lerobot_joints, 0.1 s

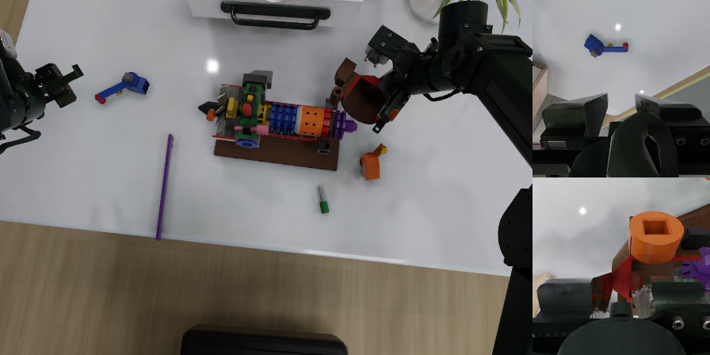R joints 1 150 119 -38 -23 -53, 564 -177 120, 29 42 -86, -84 55 -1, 17. L joints 15 113 68 -8 1 -16, 462 378 211, 55 14 -83, -46 88 -15, 35. Camera 207 12 773, 24 2 -97, 7 -100 0
{"right_j1.pos": 0.7, "right_j2.pos": 149.6, "right_j3.pos": 119.0, "right_j4.pos": -37.7, "right_j5.pos": -22.6, "right_j6.pos": -52.8, "right_grip.pos": 21, "left_j1.pos": 15.1, "left_j2.pos": 112.6, "left_j3.pos": 67.5, "left_j4.pos": -8.0, "left_j5.pos": 1.0, "left_j6.pos": -16.4, "left_grip.pos": 42}

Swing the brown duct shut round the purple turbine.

{"right_j1.pos": 0.7, "right_j2.pos": 150.2, "right_j3.pos": 118.4, "right_j4.pos": -36.4, "right_j5.pos": -22.7, "right_j6.pos": -52.8, "right_grip.pos": 0, "left_j1.pos": 15.1, "left_j2.pos": 112.6, "left_j3.pos": 67.5, "left_j4.pos": -8.0, "left_j5.pos": 1.0, "left_j6.pos": -16.4, "left_grip.pos": 43}
